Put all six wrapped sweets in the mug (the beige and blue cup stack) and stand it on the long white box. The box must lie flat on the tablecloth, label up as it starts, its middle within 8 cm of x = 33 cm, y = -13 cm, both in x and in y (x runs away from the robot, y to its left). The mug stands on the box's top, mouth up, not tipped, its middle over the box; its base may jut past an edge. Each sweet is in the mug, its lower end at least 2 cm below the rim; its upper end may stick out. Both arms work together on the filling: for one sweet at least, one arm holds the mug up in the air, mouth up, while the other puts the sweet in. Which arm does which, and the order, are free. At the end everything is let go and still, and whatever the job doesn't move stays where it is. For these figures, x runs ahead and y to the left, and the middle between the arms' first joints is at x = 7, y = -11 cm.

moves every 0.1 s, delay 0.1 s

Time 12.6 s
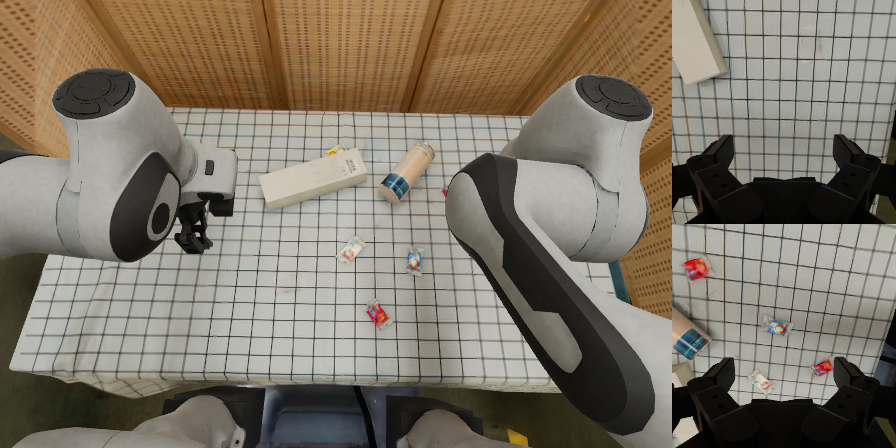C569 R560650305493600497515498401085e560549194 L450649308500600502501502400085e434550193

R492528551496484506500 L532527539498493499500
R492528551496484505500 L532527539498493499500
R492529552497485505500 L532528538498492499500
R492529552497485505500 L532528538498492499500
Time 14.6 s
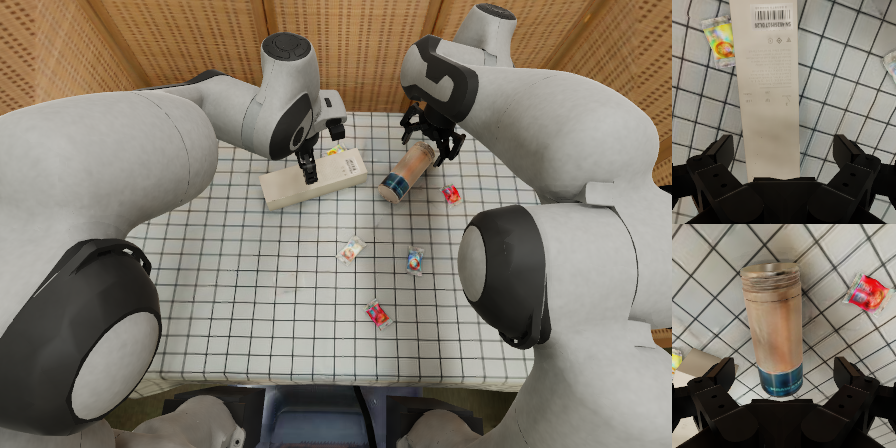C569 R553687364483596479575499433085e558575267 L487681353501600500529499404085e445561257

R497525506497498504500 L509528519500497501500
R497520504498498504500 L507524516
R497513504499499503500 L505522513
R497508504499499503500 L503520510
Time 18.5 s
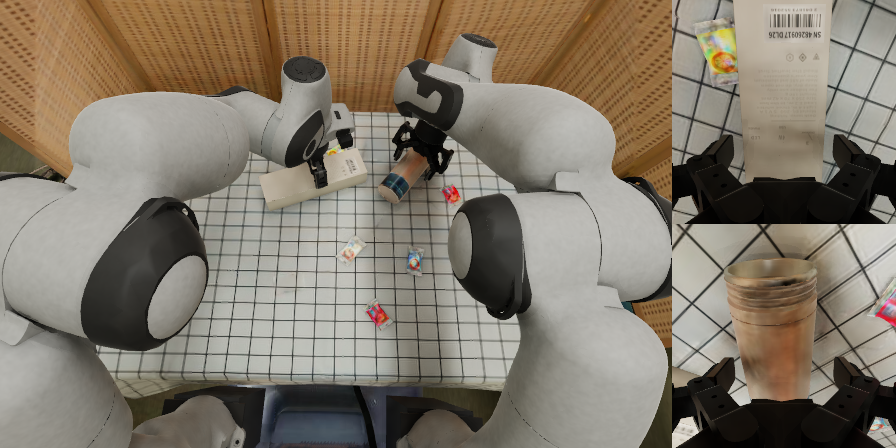C569 R551702361480595474577499436085e559583273 L490697357500600499531499405085e448570268

R495515503503499500500
R495514504503499500500
R495514504503499500500
R495512504503499500500
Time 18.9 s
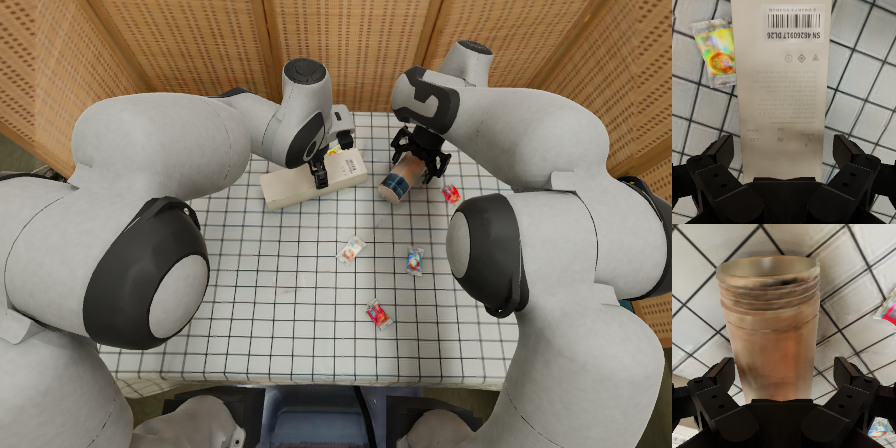C569 R550705360480595474577499436085e559584274 L490698357500600499531499405085e448571268

R496510505503499500500
R496507506504499500500
R497506506504499500500
R497505506504500500500
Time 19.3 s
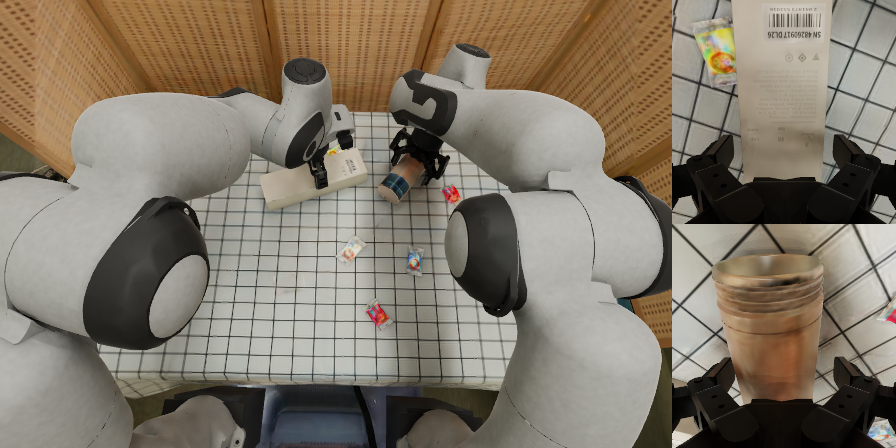C569 R550706360480595474577499436085e558584274 L490698357500600499531499405085e448571268

R497505505503500500500
R497504503
R497503502
R498502502
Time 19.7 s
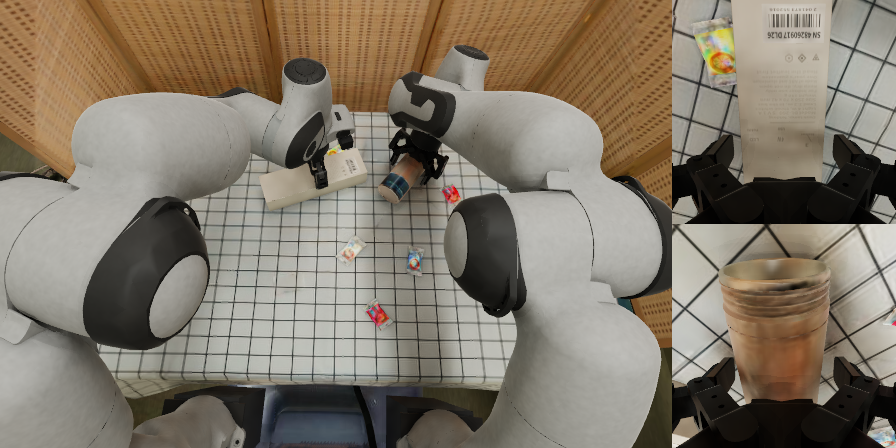C569 R549707361481595476577500436085e558584274 L490698357500600499531499405085e448571268

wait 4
L499504500
L499510501
L499515501
L500519500
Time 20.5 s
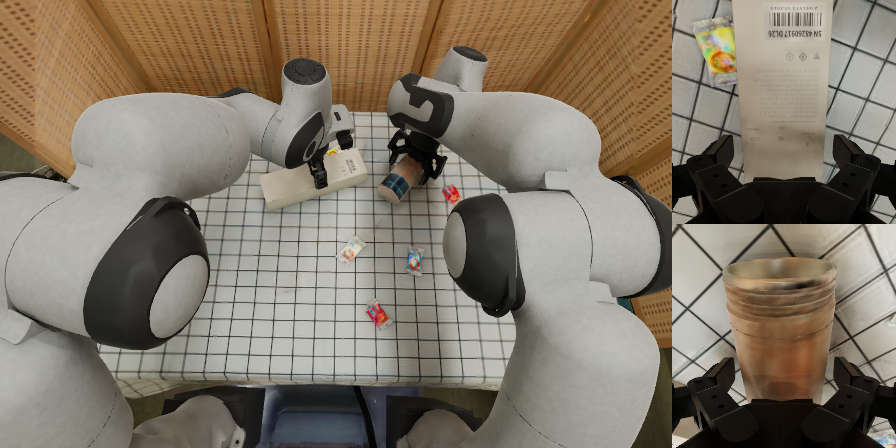C569 R549707361480595477577500436085e558585274 L490698357500600500531500405085e448571268

L501518500
L502518501
L502516501
L501516502
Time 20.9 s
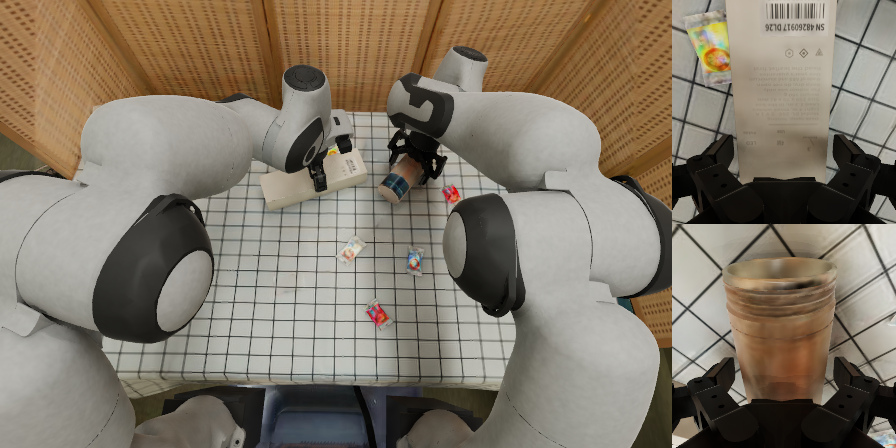C569 R549707361480595477577500436085e558585274 L490702357500600500531500405085e449572269

L501516502
L501516502
L502516502
L502514502
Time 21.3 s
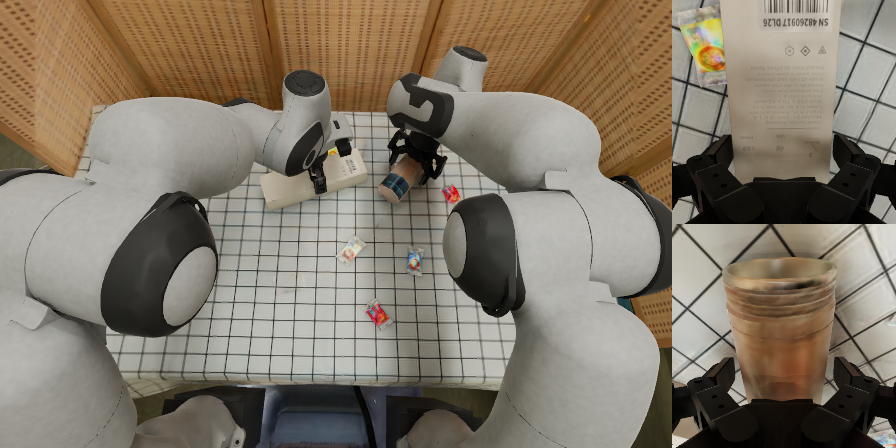C569 R549707361480595477577500436085e558585274 L490704357500600500531500405085e449573270

L502511502
L502508503
L502506503
L501506503
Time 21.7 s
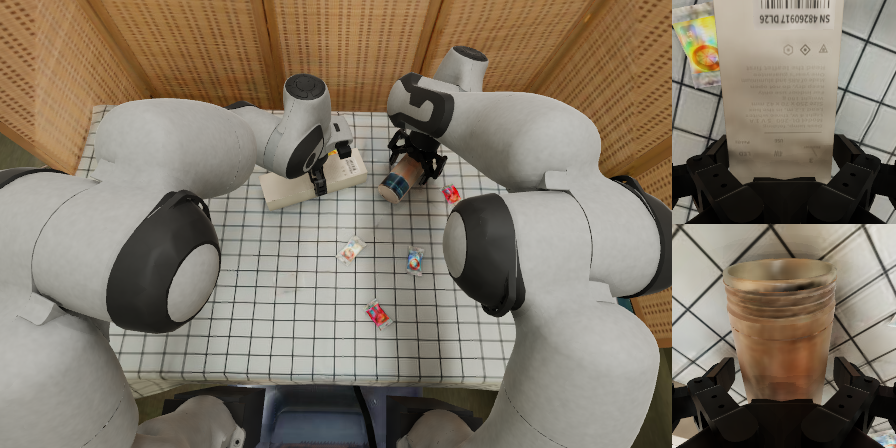C569 R549707362480595477577500436085e558585274 L490706357500600500531500405085e449574271

L501505503
L501505503
L501503503
L501501503
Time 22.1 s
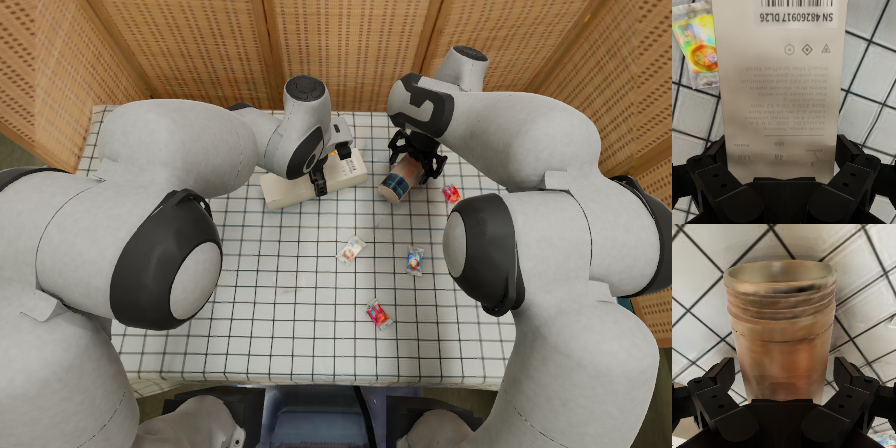C569 R549707362480595477577501436085e558585274 L490707357500600499531499405085e450575272

L501500502
hold
hold
hold
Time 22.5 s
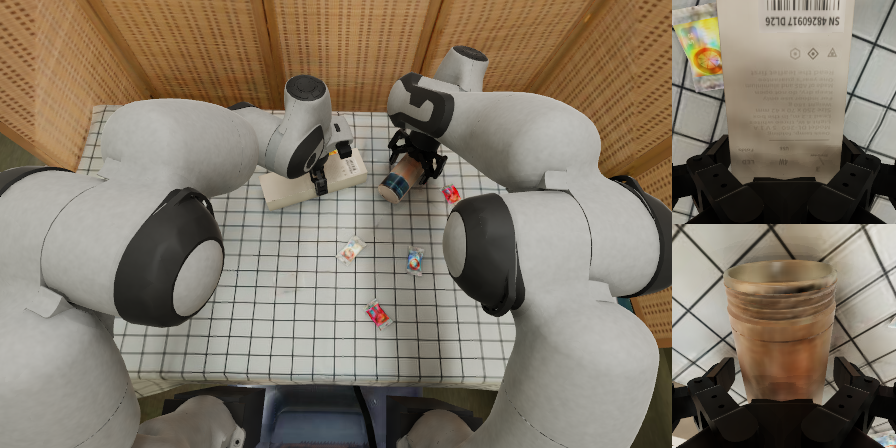C569 R549707362480595477577501436085e558585274 L490707358500600500531500405085e450576272

hold
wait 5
R500499499500500500460 L499499499500499500460
R500499499500500500460 L499499499500499500460
R500499499500500500460 L499499499500499500460
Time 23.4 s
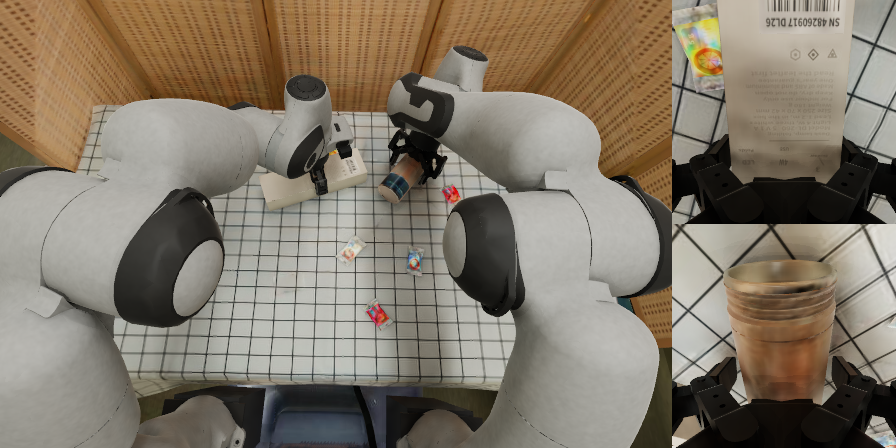C569 R549707362480595477577500436073e558585274 L490707358500600500532500405074e450575272

R500500499500500500460 L499499499500500500460
R500499499500500500460 L499486498500500500460
R500499499500500500460 L499472498500500500460
R501485499500500500460 L499463487500506500460
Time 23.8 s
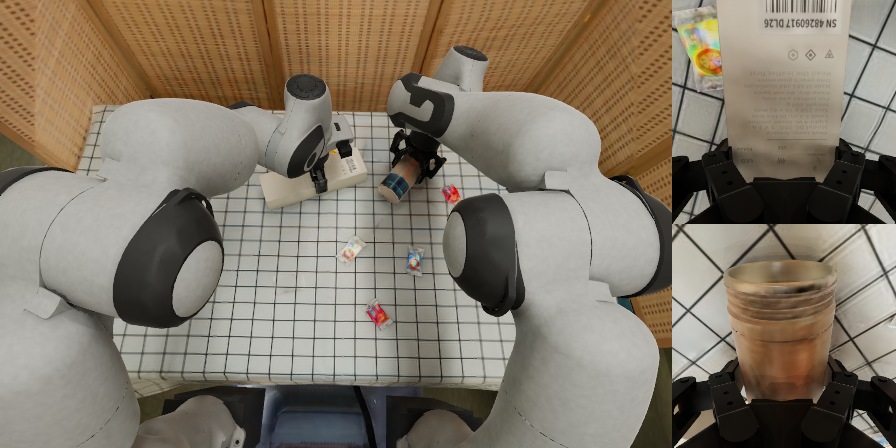C569 R549707362480595477577500436063e558584274 L490707358500600500532500405070e450574271

R502470499 L499455476500512500490
R504456497498501499490 L499461465499518500490
R507444495497503498490 L497471456499522500490
R508443494497504497490 L495481456499521500490
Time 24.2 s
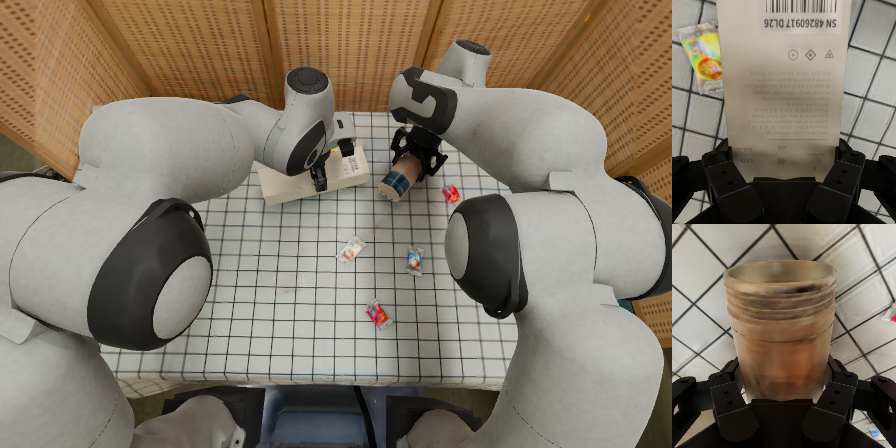C569 R549701362480595475577500436063e558582273 L492698353500600501520501402070e449569266

R511451487493510494490 L493488453499524500490
R513462480488514491490 L492491451500526499490
R515475474484517488490 L493492450501529499490
R516485473482519487490 L493491448501530499490
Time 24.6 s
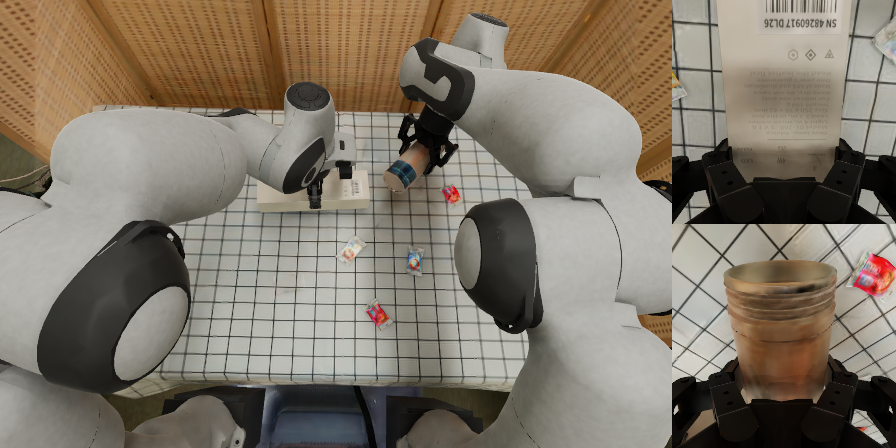C569 R552688357479592468570491429063e559578270 L491698340499600498498498400070e447564260

R516491474482519485490 L494490447502531499490
R515493476482519485490 L494490447502531499490
R515495478482519484490 L493490447503531499490
R515496479481519484490 L492490448502531499490
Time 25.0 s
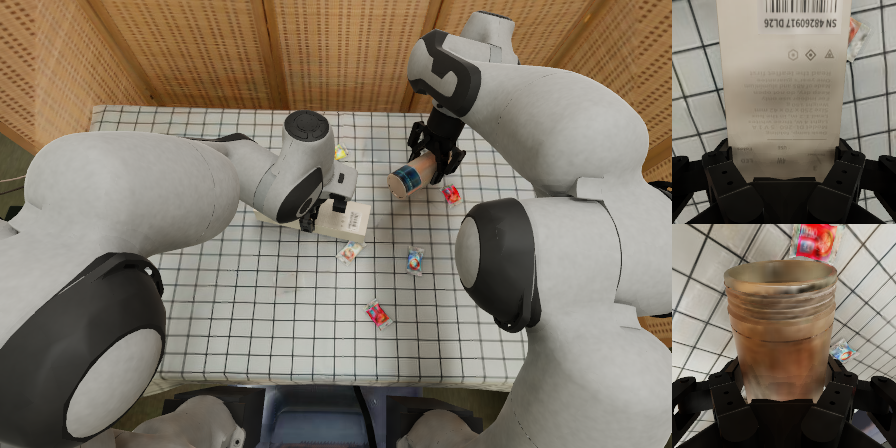C569 R555686348480587455553471421063e559579270 L491698326499600498470497405070e446559253

R515497479481519484490 L492490448502531499490
R515497479481519485490 L492490449502531499490
R515497480481519485490 L493491449502530498490
R514496480481519485490 L493491449502530498490
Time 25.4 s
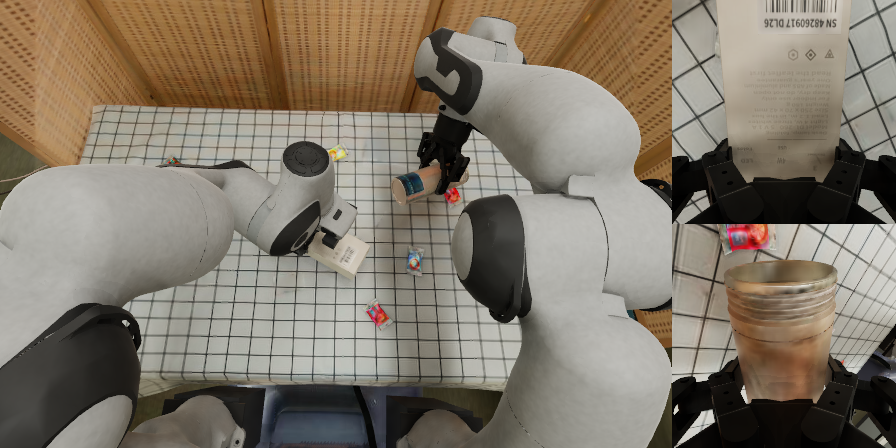C569 R558685340480579442534450420063e559581272 L490698312498600498443497418070e445555245

R512495480481519485490 L492491449502530498490
R510495480482520486490 L492492450503530498490
R509495480482520487490 L491492450503530498490
R509495480482521487490 L491493451503529499490
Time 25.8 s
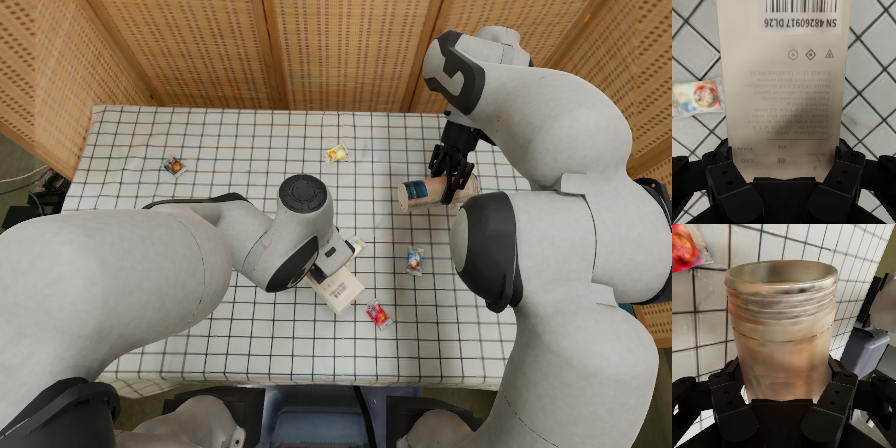C569 R562684333477569431513432427063e560584274 L490699297499600497422498438070e445552236

R509495480481521487490 L492500454503528499490
R510496480481521487490 L493506457503526499490
R510496479481521487490 L494512470503518499490
R509496479481521487490 L495516482502512499490
